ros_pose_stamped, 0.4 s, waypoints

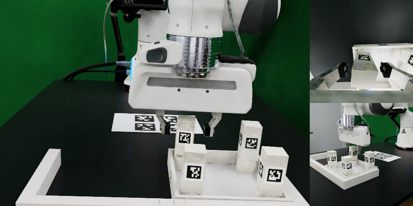R 534 7 82, 0 0 -100, 9 100 0, 58. Camera 1087 -109 289, -95 10 -28, 9 99 5
pose: {position: {x: 0.5345, y: 0.0073, z: 0.0824}, orientation: {x: -0.045, y: -0.999, z: 0.000, w: 0.002}}
gripper: {position: 0.0579}

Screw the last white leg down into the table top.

pose: {position: {x: 0.5349, y: 0.0067, z: 0.0821}, orientation: {x: 0.367, y: -0.930, z: -0.001, w: 0.000}}
gripper: {position: 0.0587}
